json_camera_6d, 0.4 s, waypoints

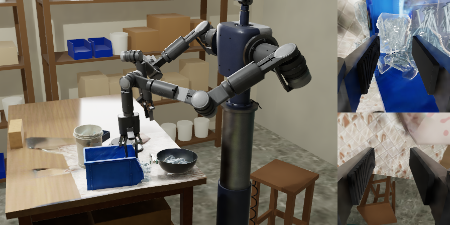R -103 23 2134, 13 91 39, -50 -28 82, 38. L -164 187 1780, 3 93 38, -98 11 -18, 35. Camera 908, 0 -94 -34
{"right": {"position": [-0.103, 0.023, 2.134], "rotation": [-0.854, 0.308, -0.419, -0.502, -0.281, 0.818], "gripper": 0.038}, "left": {"position": [-0.164, 0.187, 1.780], "rotation": [0.212, 0.363, -0.907, -0.977, 0.111, -0.183], "gripper": 0.035}}

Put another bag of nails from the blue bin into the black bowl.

{"right": {"position": [-0.103, 0.023, 2.134], "rotation": [-0.855, 0.307, -0.419, -0.502, -0.282, 0.818], "gripper": 0.040}, "left": {"position": [-0.160, 0.238, 1.801], "rotation": [0.212, 0.359, -0.909, -0.977, 0.081, -0.196], "gripper": 0.037}}
